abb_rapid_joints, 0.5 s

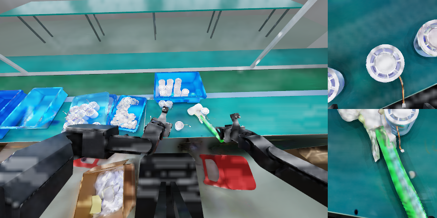R joints 19 55 31 -119 -45 -32 27, 380 -298 183, 63 12 -77, 17 -98 -1, 58. L joints 31 -24 -94 117 27 73 -61, 400 32 194, 48 -19 -85, -38 -93 0, 59. Torso joints 0. Base. Camera 215 24 692, 50 1 -87, -1 -100 -1
T_ROB_R: MoveAbsJ [19.0,55.4,31.0,-119.2,-45.1,-31.8,26.7], vmax, fine, tool0;
T_ROB_R: g_MoveTo 57.5;
T_ROB_L: MoveAbsJ [31.5,-23.7,-94.2,116.5,27.3,72.5,-61.0], vmax, fine, tool0;
T_ROB_L: g_MoveTo 59.2;
Set_torso [0.0];
Set_base [0.0,0.0,0.0];

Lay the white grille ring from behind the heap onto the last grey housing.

T_ROB_R: g_MoveTo 58.4;
T_ROB_L: MoveAbsJ [31.5,-24.3,-94.2,116.8,27.3,72.4,-61.1], vmax, fine, tool0;
T_ROB_L: g_MoveTo 59.7;
